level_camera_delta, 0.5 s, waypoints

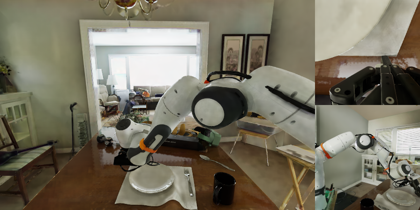R -141 499 794, 3 85 52, -100 -1 8, 0. Camera 514, 0 20 98, 100 1 0

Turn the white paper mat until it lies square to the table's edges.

R498516459495493499499
